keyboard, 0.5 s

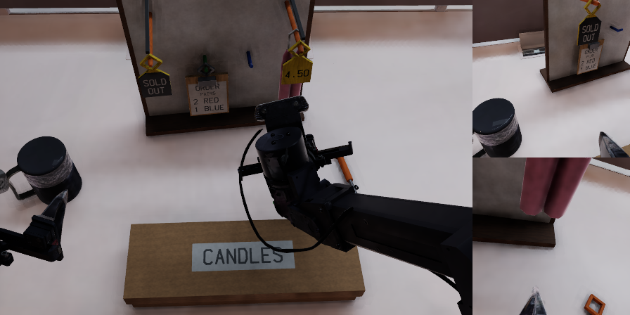R 86 633 481, 8 45 89, 97 -25 4, 0. L -259 504 309, 26 27 93, 96 0 -27, 86. Camera 721, -1 82 58, 100 1 0

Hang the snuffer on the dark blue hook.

R> d21 f8 s18 k13 q1 l1 z32
